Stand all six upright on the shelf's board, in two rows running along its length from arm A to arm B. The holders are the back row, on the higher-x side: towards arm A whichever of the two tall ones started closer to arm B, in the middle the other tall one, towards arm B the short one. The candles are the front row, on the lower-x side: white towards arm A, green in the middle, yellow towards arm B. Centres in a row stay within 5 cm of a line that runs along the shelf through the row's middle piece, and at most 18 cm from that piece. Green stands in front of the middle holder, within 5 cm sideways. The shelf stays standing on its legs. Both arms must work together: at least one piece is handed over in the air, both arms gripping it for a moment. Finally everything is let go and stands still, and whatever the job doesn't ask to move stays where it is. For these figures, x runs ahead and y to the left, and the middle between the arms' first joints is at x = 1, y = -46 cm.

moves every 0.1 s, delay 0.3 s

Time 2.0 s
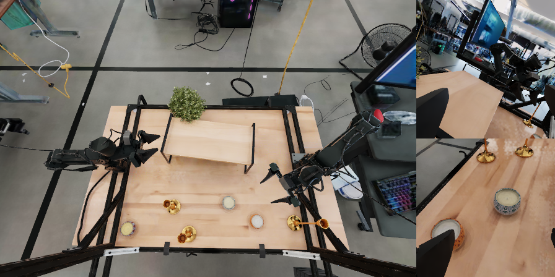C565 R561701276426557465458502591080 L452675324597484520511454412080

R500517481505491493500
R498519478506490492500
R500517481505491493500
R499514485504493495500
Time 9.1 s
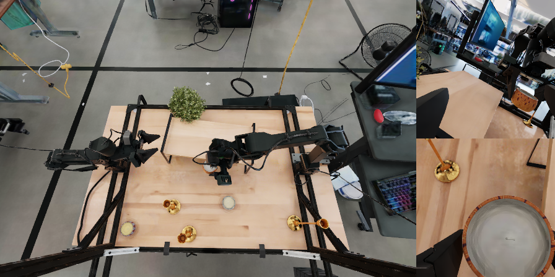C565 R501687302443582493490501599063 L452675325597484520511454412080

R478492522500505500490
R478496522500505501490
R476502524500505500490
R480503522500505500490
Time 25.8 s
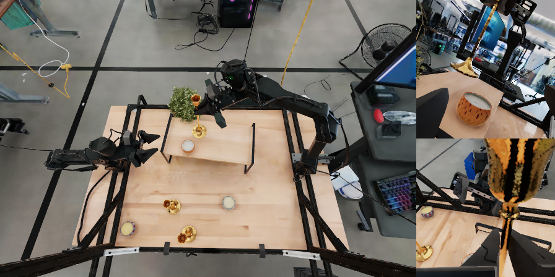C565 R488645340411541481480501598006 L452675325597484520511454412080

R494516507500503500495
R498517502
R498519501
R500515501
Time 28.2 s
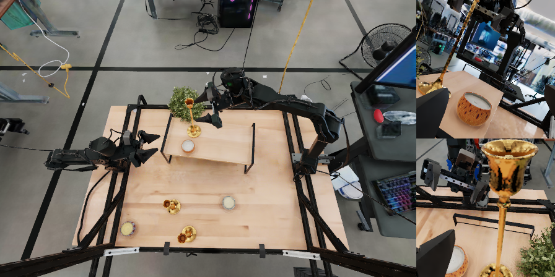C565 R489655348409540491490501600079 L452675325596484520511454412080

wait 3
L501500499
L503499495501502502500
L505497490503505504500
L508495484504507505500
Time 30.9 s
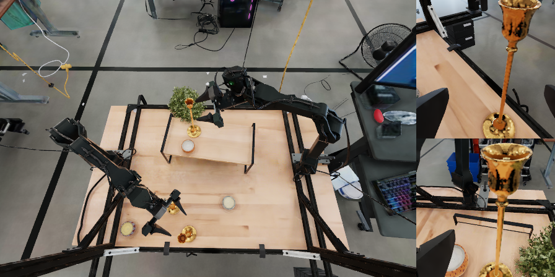C565 R489655348409540491490501600079 L475692245572541443438499421080

hold
hold
hold
L504501495500500500486
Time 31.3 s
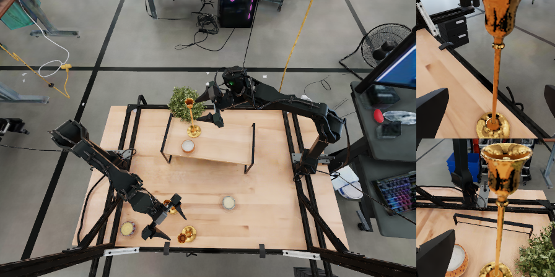C565 R489655348409540491490501600079 L475694242570542442436500423080

L507501491500500500486
L509501489500500500482
L510502490500500500490
L510503491500500500485
L509503491500500500490
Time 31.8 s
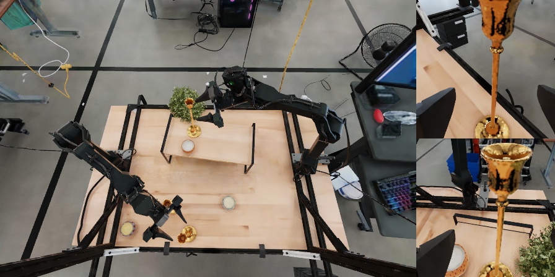C565 R489655348409540491490501600079 L476694240569542442435501424066

L505502494500500500494
L505502495500500500489
L507503494500500500490
L506503494500500500494
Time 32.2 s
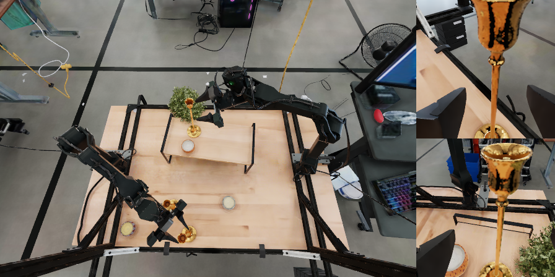C565 R489655348409540491490501599079 L480695237569543442435501424050

L506502495499500500494
L505502495499500500495
L504502496
L502501498500500499465
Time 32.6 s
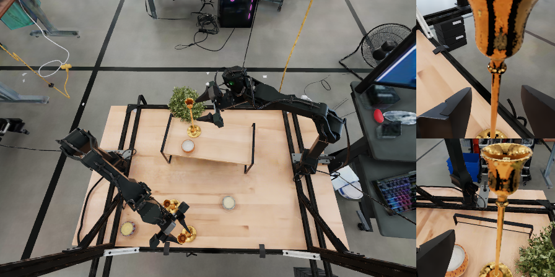C565 R489655348409540491490501600079 L482697235569543442435500424039

L500501499501500500465
L500499499500500500478
hold
L500501500500500500495
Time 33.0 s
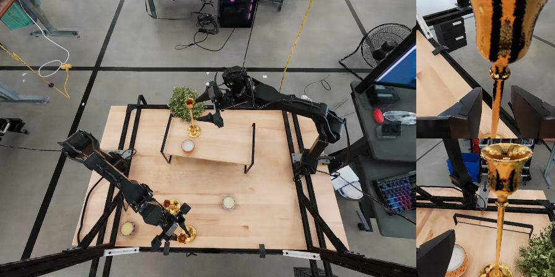C565 R489655348409540491490501599079 L483697234569542442436500423015

L500500500500500500495
L500494500
L500487500
L500489500
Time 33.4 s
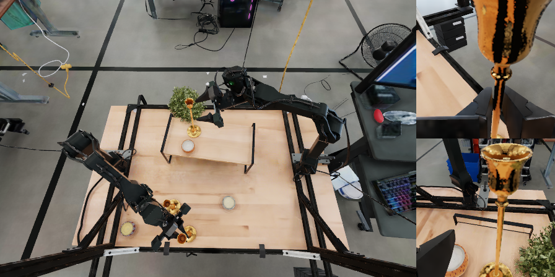C565 R489655348409540491490501599079 L483697234570542442436500423006

L500489500
L500487500
L501488499
L501494499
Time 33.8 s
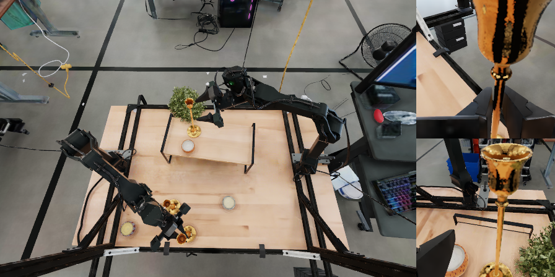C565 R489655348409540491490501599079 L483695234569543442436500423006

L500498500
L500498500
hold
hold
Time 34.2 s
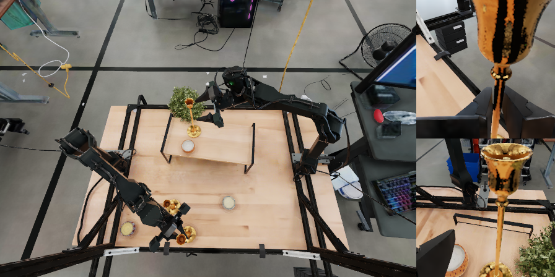C565 R489655348409540491490501599079 L483692234569543442436500423006

L505494512500497499495
L514483542500490499495
L519472578500482500495
L516468603500476500495
L505470607500474500495
L495477591500477500495
L491487558500485501495
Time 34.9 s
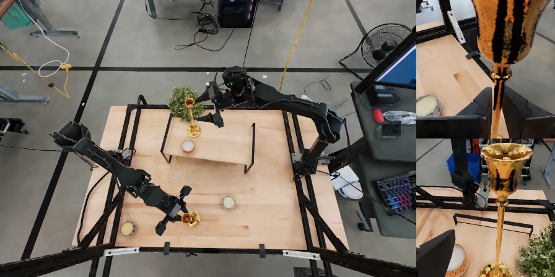C565 R489655348409540491490501599079 L489683255579542455450500413006

L495495524500494500495
L499500504
L500501500
hold
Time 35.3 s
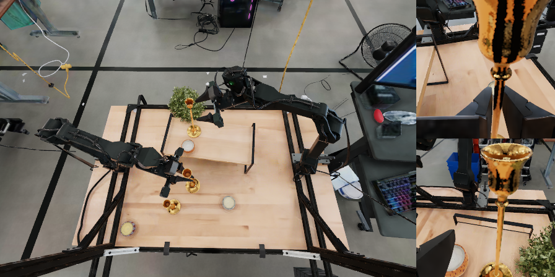C565 R489655348409540491490501599079 L488675286588542477475500403006

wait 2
R505506487
R511509475
R512513467500501501500
R510513468
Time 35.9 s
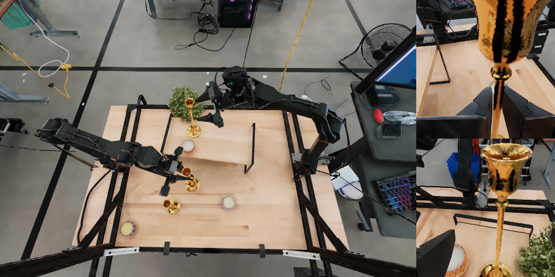C565 R490655346409540490490501599079 L488675287588542477475500403006

R507511475
R507511475499501501500
R507513471
R506512474499501501500
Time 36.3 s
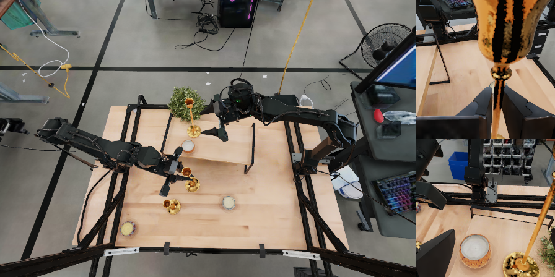C565 R494660335409540491491500600079 L488675287588542477475500403006

R505511475500502501500
R506512472500502502500
R505512474
R505512475499501502500
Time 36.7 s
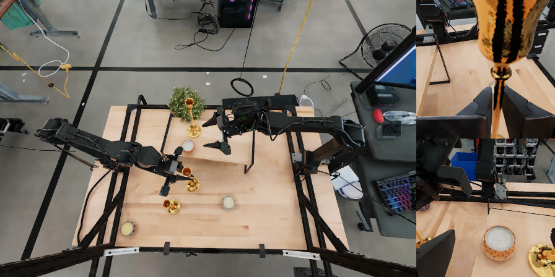C565 R497665323408538492492501600079 L488675287588542477475500403006

R505513471
R504512475500502501500
R503512475500502502500
R502514472499502503500
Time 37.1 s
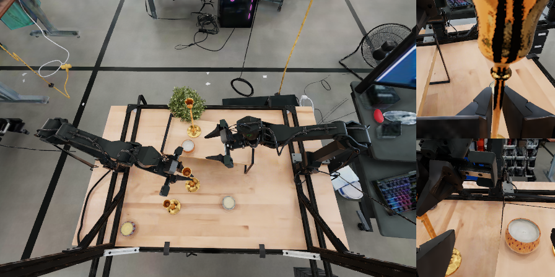C565 R499669313407537493493501600079 L488675287588542477475500403006

R502513474
R499514475500502502500
R497515475500503503500
R496515476500502503500
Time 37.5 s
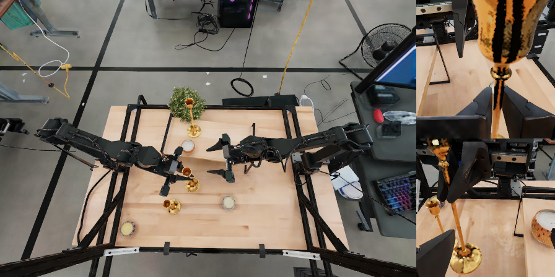C565 R500675302406534495495501600079 L488675287588542477475500403006

R493512485499503503500
R491510488499504503500
R491508491500504504500
R492506493500503503500
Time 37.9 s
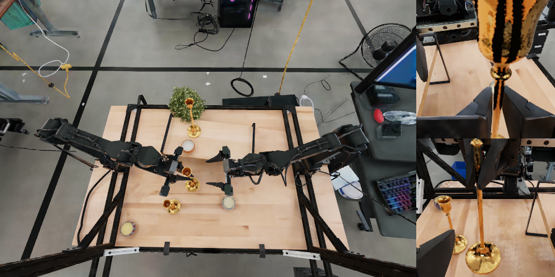C565 R499680292405531498497500600079 L488675287588542477475500403006

R494505495500502502500
R495504497500502501500
R495503499500502501500
R495503499499502501500
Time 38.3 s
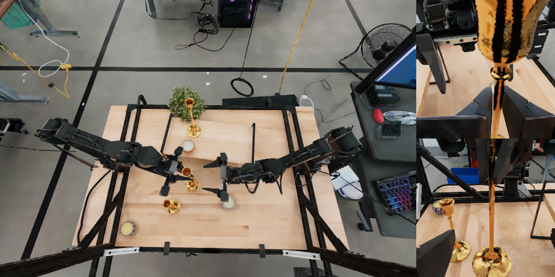C565 R496684289404527502502500600079 L488675287588542477475500403006

R495502500
R495501499500502501500
R496502499
R496501499500502501500
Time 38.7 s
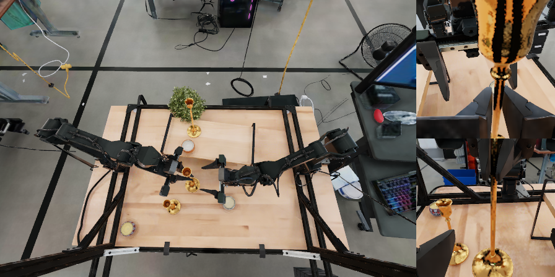C565 R494685288403525504504500600079 L488675287588542477475500403006

R498500499
hold
hold
hold
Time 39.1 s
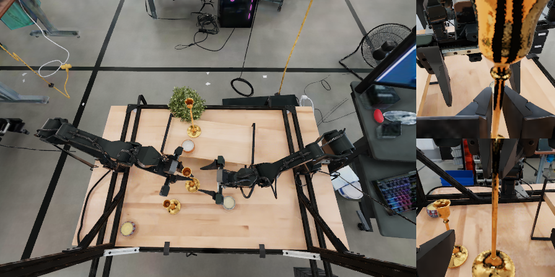C565 R492686288403525506506500600079 L488675287588542477475500403006

hold
R490501499500500500478
R483502499500500500478
R482502498500500500486
R486503499500500500483
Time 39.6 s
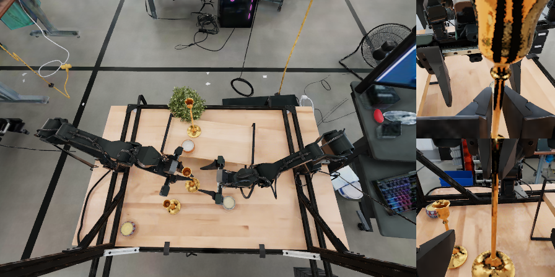C565 R492686288403524507507500600075 L488675287588542477475500403006

R489503500500500500484
R491502500500500500490
R492501500
R495501501
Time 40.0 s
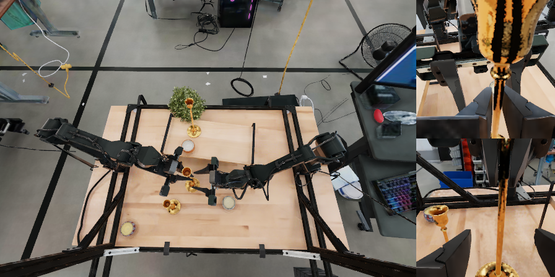C565 R485687287403524507507500600043 L488675287588542477475500403006

R496501500500500500492
R495501500500500500492
R495502500500500500495
R495502500
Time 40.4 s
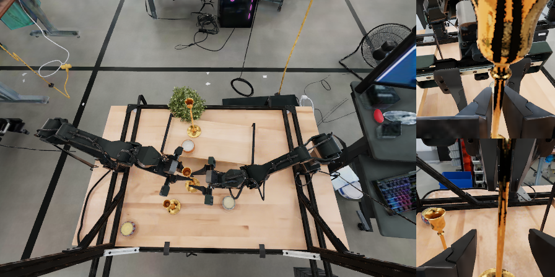C565 R482688288403524507508501600039 L488675287588542477475500403006

R497501500
R498500500500499500466
R499500501500500500466
R500501500500500500479
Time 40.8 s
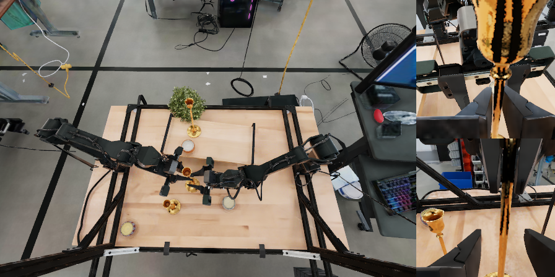C565 R481688288403524507508501600034 L488675287588542477475500403006

R500500500500500500495
R500500500500500500495
R500500500500500500495
hold
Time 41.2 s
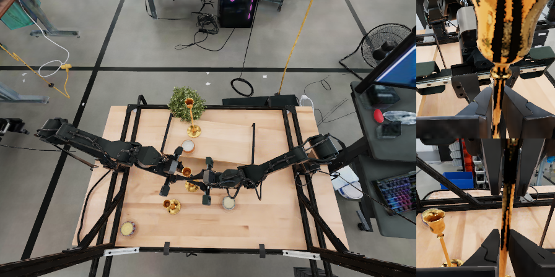C565 R480688287403524506507501600006 L488675287588542477475500403006

hold
hold
hold
L500501500500500500523
L500500500500500500523
L500500500500500500518
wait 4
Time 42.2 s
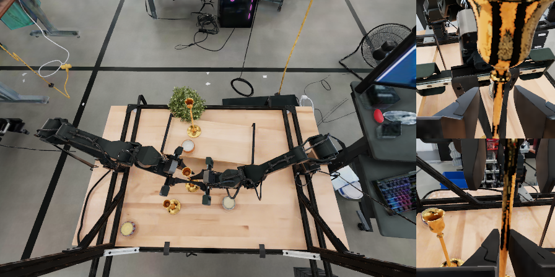C565 R481689287403524506507501600006 L488675287588542477475500403028

L496499500500500500540
L493498501500500500540
L493499503500500501540
L494499503500500500520
L495498502500500500509
